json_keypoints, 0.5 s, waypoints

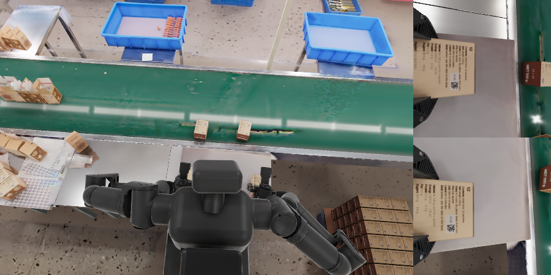R 234 -245 121, 50 -3 -87, -6 -100 0, 69. L 254 125 118, 59 -4 -80, -7 -100 0, 69. Camera -185 15 1343, 49 2 -87, 7 -100 1
{"right": {"points": [173.9, -241.0, 225.2, 236.3, -200.5, 121.2, 230.7, -288.9, 121.1]}, "left": {"points": [182.7, 130.5, 214.8, 251.0, 81.0, 118.7, 257.0, 169.5, 118.2]}}

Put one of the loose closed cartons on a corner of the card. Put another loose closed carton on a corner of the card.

{"right": {"points": [173.5, -241.1, 221.5, 235.2, -204.5, 117.2, 229.9, -285.2, 117.1]}, "left": {"points": [182.8, 130.0, 212.5, 251.6, 84.4, 116.4, 257.0, 165.2, 116.0]}}
